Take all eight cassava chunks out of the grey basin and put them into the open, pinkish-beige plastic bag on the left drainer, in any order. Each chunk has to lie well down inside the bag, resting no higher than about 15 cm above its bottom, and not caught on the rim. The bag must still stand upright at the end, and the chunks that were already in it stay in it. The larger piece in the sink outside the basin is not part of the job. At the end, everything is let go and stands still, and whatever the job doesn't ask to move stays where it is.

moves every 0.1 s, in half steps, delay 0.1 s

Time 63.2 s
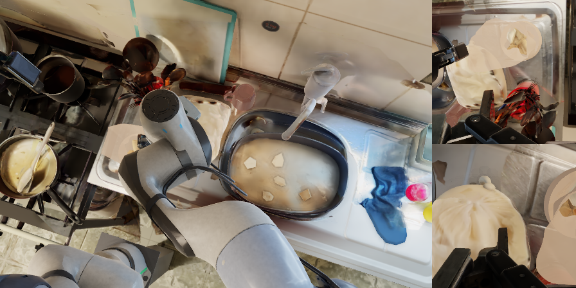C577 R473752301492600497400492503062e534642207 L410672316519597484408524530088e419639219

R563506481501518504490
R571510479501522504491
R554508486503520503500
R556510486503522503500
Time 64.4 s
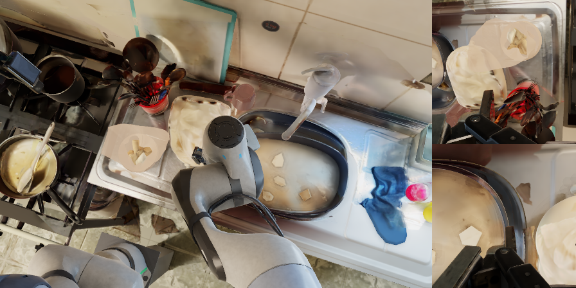C577 R506762290496600497406497535051e537639192 L410672316519597484408524530088e419639219

R556520492505524503500
R566524491504526501500
R551518494504520501500
R554518493504522501500
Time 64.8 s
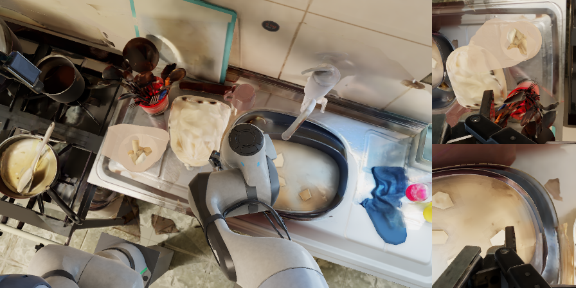C577 R516767287497600496411499546051e538639190 L410672316519597484408524530088e419639219

R559520495504524501500
R570524494504526499500
R556518498504520499500
R560520497506520498500
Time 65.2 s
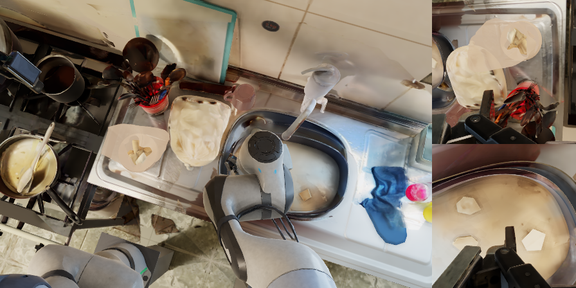C577 R526771284497600495418500557051e539639189 L410672316519597484408524530088e419639219

R565522500505520496500
R577526496504524494500
R563520500505518496500
R566522502505518496500
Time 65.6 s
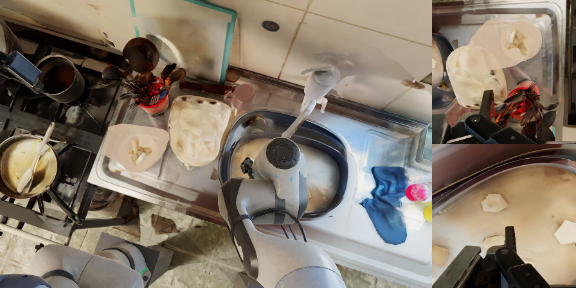C577 R537775281498600495425501566051e540639190 L410672316519597484408524530088e419639219

R571524504504520494500
R581530503503524495500
R563526507503518495500
R566530510501518497500
